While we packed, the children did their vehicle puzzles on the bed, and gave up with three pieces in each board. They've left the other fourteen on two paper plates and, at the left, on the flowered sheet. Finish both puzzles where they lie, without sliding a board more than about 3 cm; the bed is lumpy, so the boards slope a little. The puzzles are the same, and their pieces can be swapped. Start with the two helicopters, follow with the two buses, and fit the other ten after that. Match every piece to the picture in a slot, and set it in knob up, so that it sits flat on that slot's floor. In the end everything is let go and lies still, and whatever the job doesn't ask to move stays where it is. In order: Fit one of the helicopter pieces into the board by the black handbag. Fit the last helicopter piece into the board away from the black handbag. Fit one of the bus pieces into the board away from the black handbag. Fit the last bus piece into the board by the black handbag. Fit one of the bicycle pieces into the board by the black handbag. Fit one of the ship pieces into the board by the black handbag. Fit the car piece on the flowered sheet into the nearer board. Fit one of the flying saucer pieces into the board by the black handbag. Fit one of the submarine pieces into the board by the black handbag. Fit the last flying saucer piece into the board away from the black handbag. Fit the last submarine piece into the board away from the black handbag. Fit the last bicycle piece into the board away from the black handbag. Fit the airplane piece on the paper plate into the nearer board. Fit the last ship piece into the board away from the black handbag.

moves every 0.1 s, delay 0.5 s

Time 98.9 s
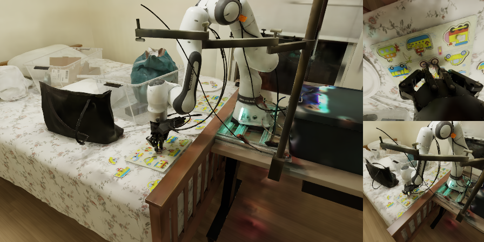C529 R473672488498600501433499426028e537515515

R465478463500512498500
R454488452500516498500
R445497445500518498500
R440506441499519498500
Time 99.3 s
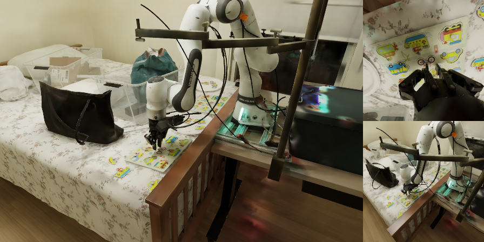C529 R471668486496600500432498427028e539514516

R438512440499519498500
R443515447499517498500
R448515453500515498500
R461514465500512498500
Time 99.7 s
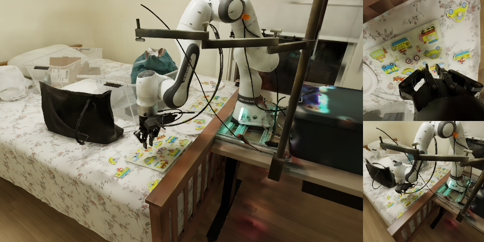C529 R460659475495600500424496436028e539515513

R471512474500509497500
R483509484500505497500
R490505491499503497500
R495502495499502497500
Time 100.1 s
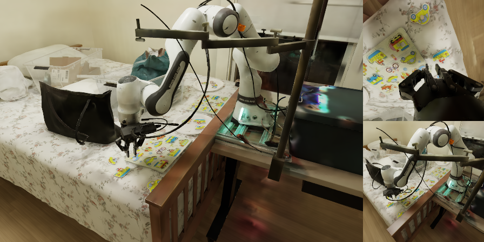C529 R444660459494600500413495450028e533527505

R499500497499501497500
R500498498
R501498499
hold
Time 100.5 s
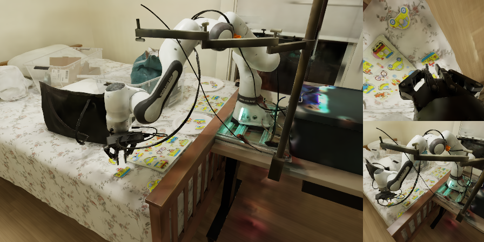C529 R436664451494600500410495458028e529537501

hold
hold
hold
hold
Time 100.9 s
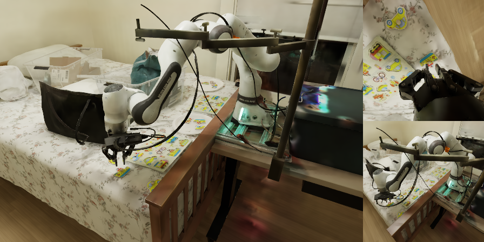C529 R435664450495600500409495459028e528539501

hold
hold
hold
hold
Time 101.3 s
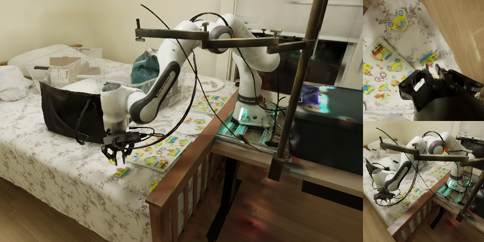C529 R435664450497600499409497459028e528539501

R500503500
R500507500
R500513500
R500517500
R499518500
R497518499
R496515498
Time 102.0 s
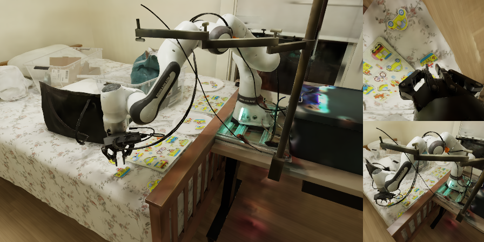C529 R435664450497600500409497458028e528540500

R495513497
R495510497
R495507497
R495504497
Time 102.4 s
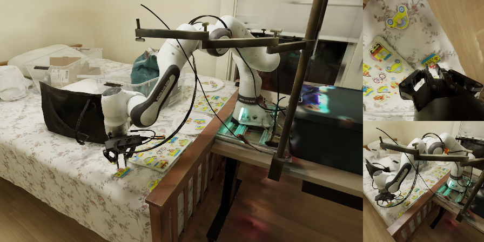C529 R436669451498600501409499458028e527542500

R495502497
R495501497
R496501498
R498502499
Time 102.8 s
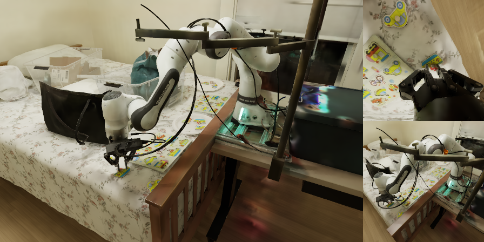C529 R436672451499600501409499458028e526544500

hold
hold
hold
hold
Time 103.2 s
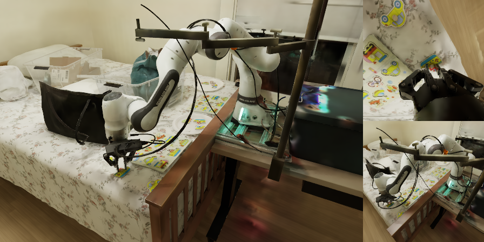C529 R435673451497600500409498458028e526545499

hold
R500499500500501500472
R501498500500501500472
R501498499500501500474
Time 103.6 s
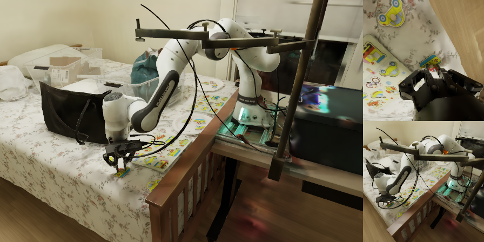C529 R435673451496600500409497458028e526545499

R501499499500500500483
R501494499500501500488
R501490500500501500488
R501480500500501500488
R502470501
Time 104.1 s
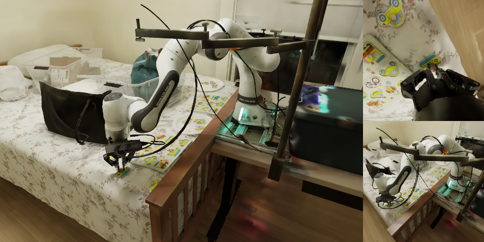C529 R435673451496600500409497458015e526545499

R509464505
R518461511501500498490
R537470523501500496490
R553478532501500495490
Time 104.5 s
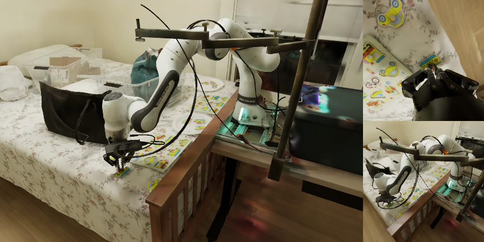C529 R434673450496600499409496458012e526545499

R570485543501500494490
R582489549500499495490
R591490554499499495490
R597489557499499495490
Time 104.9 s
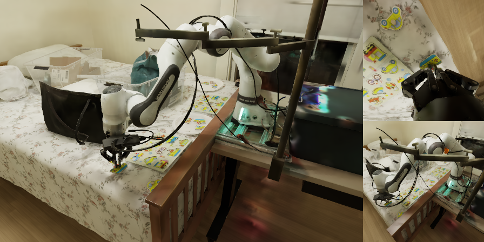C529 R433665449494600498409494459012e528540501

R598487558498499495490
R598486558498499496490
R590489554498498497490
R583492550499498497490
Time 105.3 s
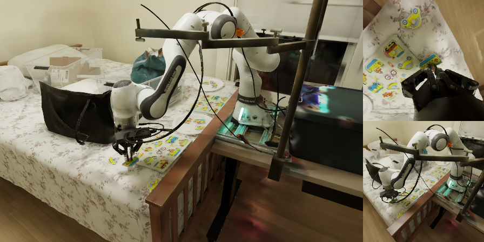C529 R447663458498600498409498459012e532528504

R566496540
R552500531
R535502521
R523504514
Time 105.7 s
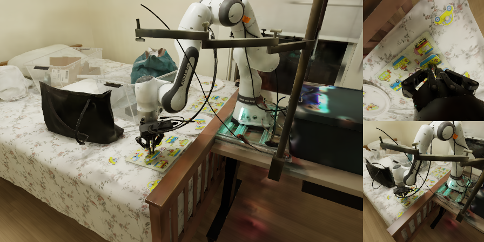C529 R470664472503600496409501458012e540515511

R515502509
R511501507
R509500506
R509500506
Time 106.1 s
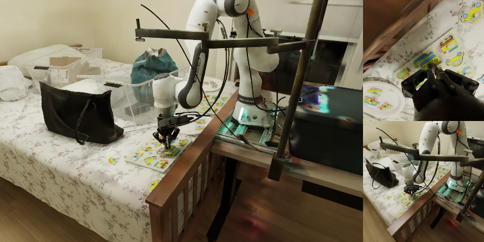C529 R486665482505600496410503457012e545509516

R508500506
R508500506
R508500506
R509500506
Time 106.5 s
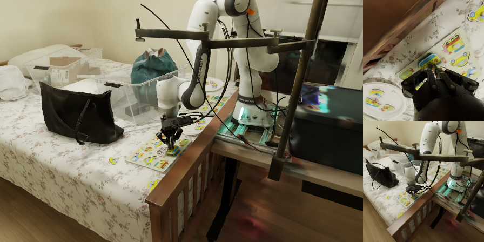C529 R489667484505600496410502457012e545508516

R508499505
R506498503
R503497502
R501496501
R500495500
R500496500
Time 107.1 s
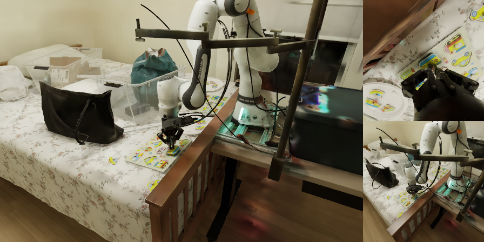C529 R490667484505600496410503457012e545508517

R500497500
hold
hold
hold
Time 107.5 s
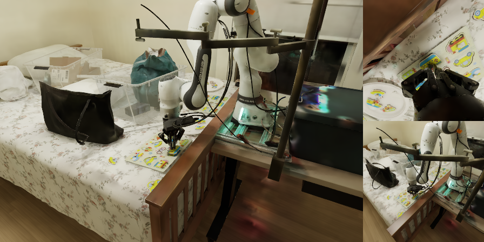C529 R491668485505600496410503457012e545508517

hold
R501504500
R501507499
R501509499500501499490
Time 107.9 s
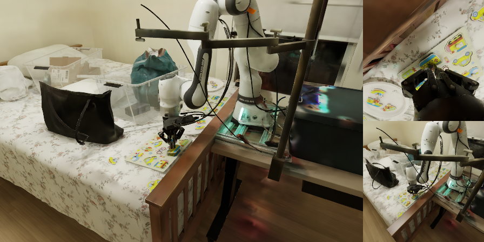C529 R491667485504600496410502457012e546507517

R500512499
R499513499
R498513499
R497511498
R495509497
R494508497
R494507497
R494508497
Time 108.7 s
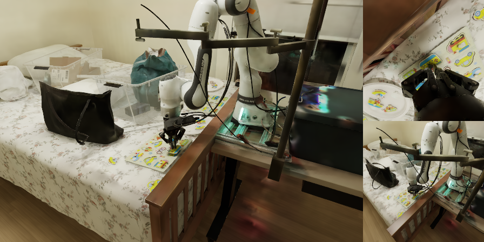C529 R492668485506600496410503457012e545508517

R495508497
R496506498
R498504499
R499501499
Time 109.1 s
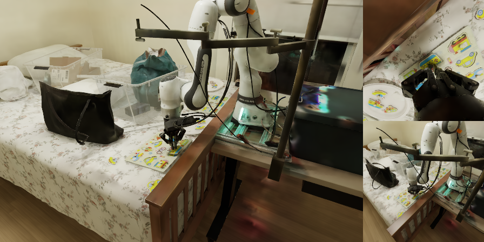C529 R492669485506600496410503458012e544508517

hold
hold
hold
R499499500
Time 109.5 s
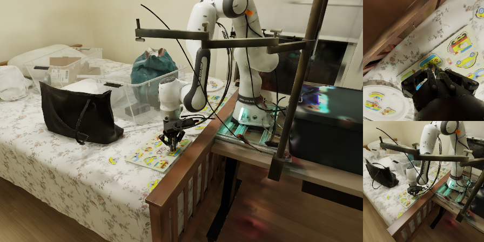C529 R491671485505600496409503458012e543510516

R500500500
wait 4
R500500500500500500516
R500500500500500500516
R500496500500500500516
R500493500500500500509
R500484499499499499500
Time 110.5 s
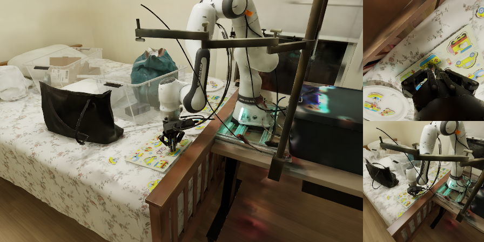C529 R491671485505600496409503458012e542510516

R499476497499498499500
R497470486498492498500
R495467477497487496500
R490472458495478493500
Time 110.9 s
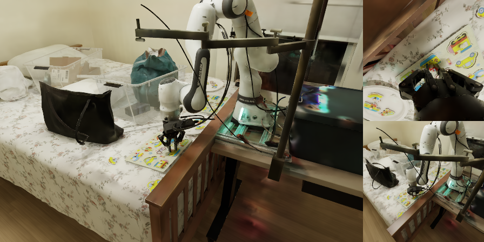C529 R491671485505600496409503458028e543510516

R484480445494471491500
R478489431493464488500
R472498422493459486500
R468507419495457484500
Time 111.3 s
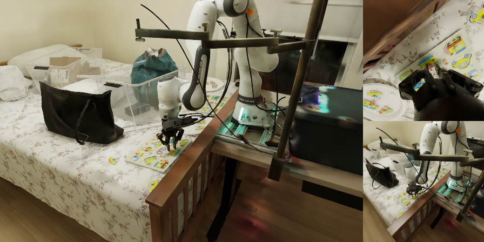C529 R489667482505600494411502454028e544509517

R465514419497457484500
R466519428499462485500
R466522436500466487500
R469520452501475492500
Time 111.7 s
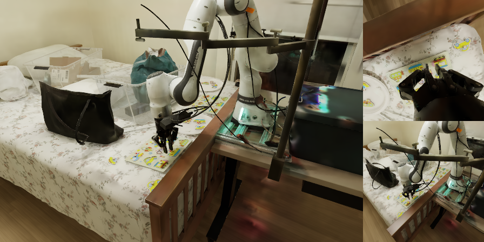C529 R486659465515598489429503429028e542510517

R470516463502482496500
R477510479503489499500
R486508491505493500500
R492506498505496500500
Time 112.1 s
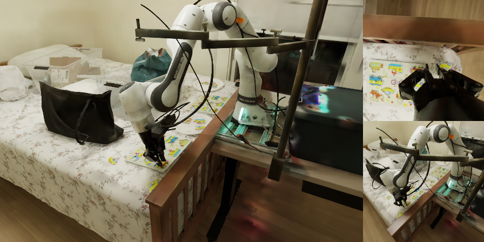C529 R481659442535593494466507406028e531526511

R496504501505497501500
R498503503505497501500
R500503504506497501500
R500502502505498501500
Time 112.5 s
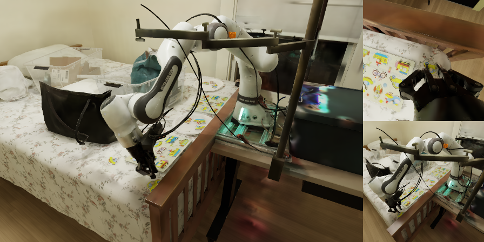C529 R475663431541591497482505402028e525543504

R500502501504500501500
R499502501
R499501502
R499501503
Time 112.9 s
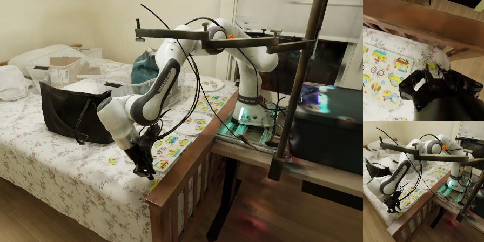C529 R473663430542591499484506401028e524546503

R499500502
hold
hold
hold
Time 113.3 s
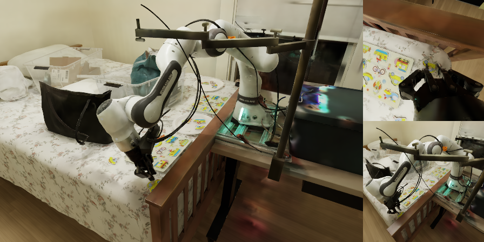C529 R473664430541591503486509401028e524547501

hold
hold
hold
hold
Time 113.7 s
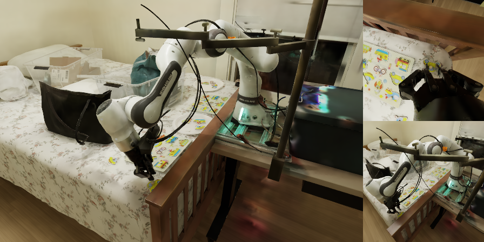C529 R473664431541591503485510402028e524548501

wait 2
R501503500
R501507500
R501512500
R501517500499499501500
R500519499
R498520498
R497519498
R496517497499499503500
R495514497499499503500
R494511497499499503500
R493508497499499503500
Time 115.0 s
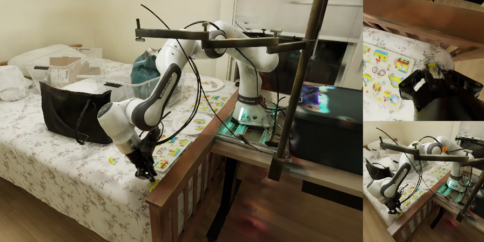C529 R474667431542591504485511402028e524549501

R493506497499499503500
R493505497499499503500
R493505497499499503500
R493506497499499503500
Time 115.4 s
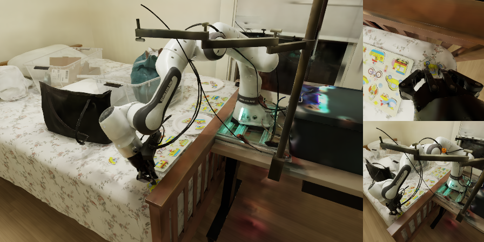C529 R475671431542591504485511402028e524551500

R495505498
R497504499
R498502500
hold
hold
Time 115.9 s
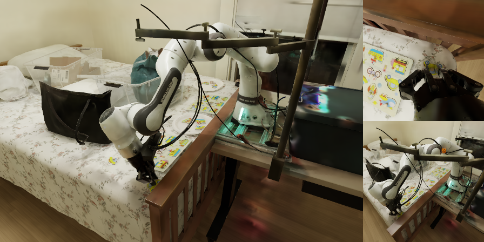C529 R474671431541591504485511402028e524551500

hold
hold
hold
hold
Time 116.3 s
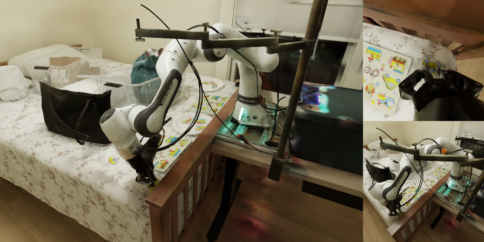C529 R473673431540592504485510402028e524552500

R501499500500500499472
R501499500500500499472
R501499500500500499474
R501499500500500499484
R501495500500500499489
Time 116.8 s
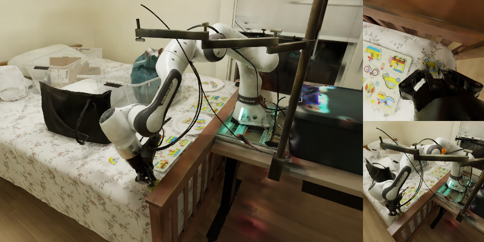C529 R473673431539592504486510402028e524552500

R501490500500500499489
R502479501500500499489
R503469502
R502461510499501498490
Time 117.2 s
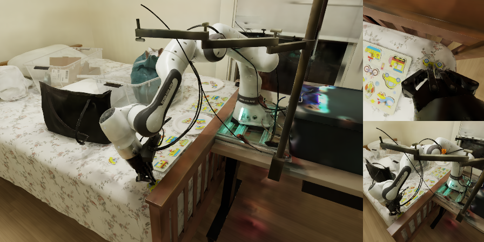C529 R473673431539592504486510401012e524552500

R502457517499501498490
R501465536497502496490
R502474552495503494490
R501484569493504492490
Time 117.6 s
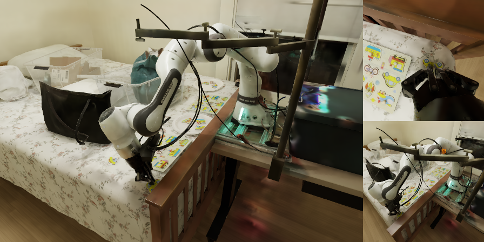C529 R472671430539592503486509401012e524551500

R500490579491505492490
R500495577490505493490
R501498571490505494490
R506501552491505496490
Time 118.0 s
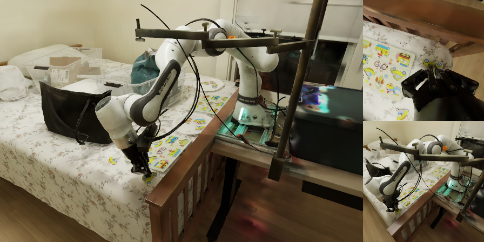C529 R468663434538593502486508401012e524546503

R508504536493504497490
R512505517495503499490
R513506505496502499490
R513504498497501500490
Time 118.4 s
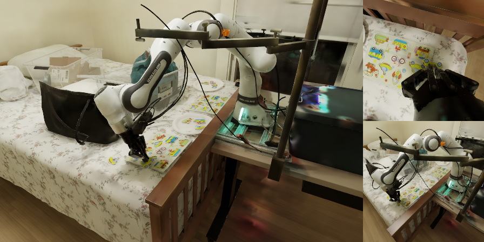C529 R463662457544590495483503402012e520540516

R511502496497501500490
R509500496498502500490
R507498497498502500490
R507498497498502500490
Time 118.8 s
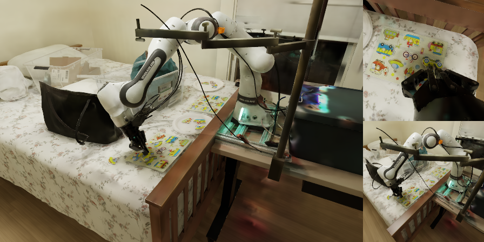C529 R462665471546588490480499402012e518538524

R507498497498502500490
R507498497498502500490
R507497498
R505495500
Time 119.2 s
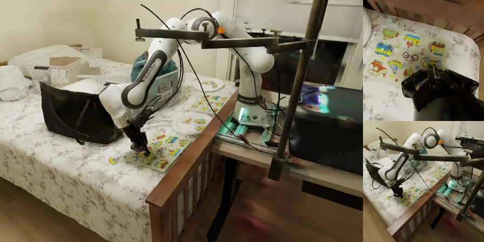C529 R463667470546588489481498402012e518538524

R503494501
R502495502
R501496502
hold
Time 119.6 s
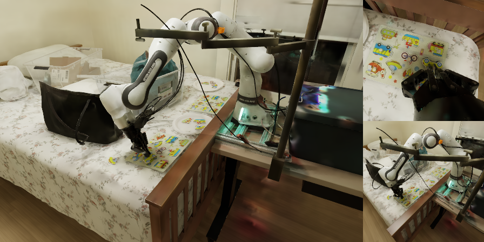C529 R463668470546588488480497402012e518538524

hold
R500502499
R499502499
R499502499
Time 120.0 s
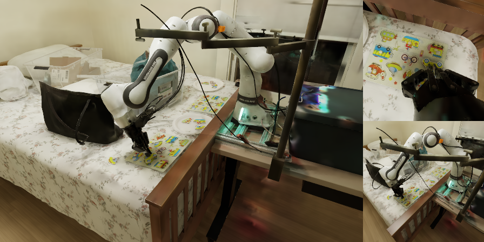C529 R464666470546588487479497402012e519537525

R498502499
R498502499
R498502499
R498502499
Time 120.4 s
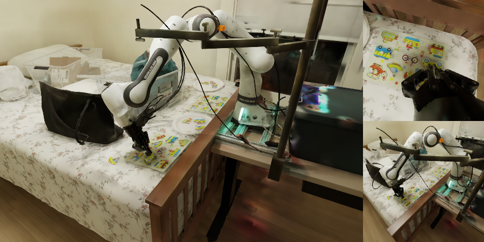C529 R465666470546588487479497402012e519536525

R498502499
R499502499
R499502499
R498502499
R499502499
R498501499
R498501499
R498500499
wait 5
R501502500
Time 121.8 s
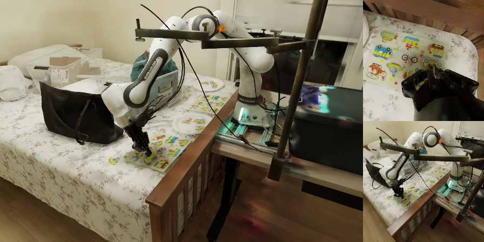C529 R465666470546588487479496402012e519536525

R500505500
R500508500
R499510500
R499509500
R498508500
R498505501
R497503501
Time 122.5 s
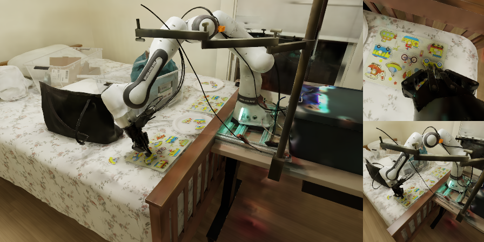C529 R464667469546588487479496402012e519537525

R497501501
R498501501
R498502502
R499503502
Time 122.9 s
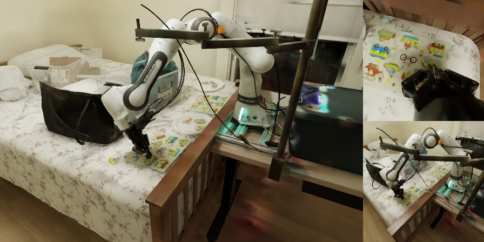C529 R465669469547587486479496402012e518539525

R499503502
R498504502
R498503502
R498503502
R498502502
R498502502
R499502502
